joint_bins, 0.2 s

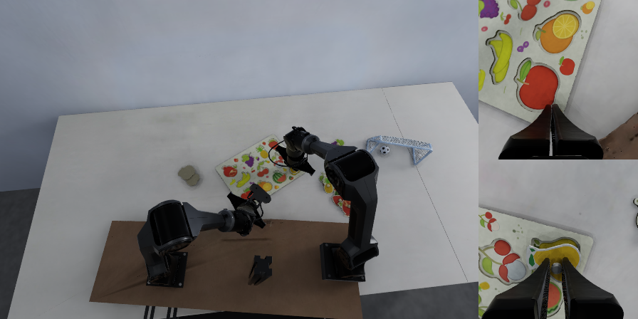R joints 22 116 -69 -10 44 72, 345 -179 36, 9 -11 -99, -68 -73 2, 11. L joints -64 105 -46 53 31 -71, 198 8 19, 47 -9 -88, -65 -71 -27, 0. Camera -98 40 976, 46 -1 -89, -3 -100 -1

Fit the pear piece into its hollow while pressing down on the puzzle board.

127 130 129 129 124 128 0 128 128 128 128 128 128 0
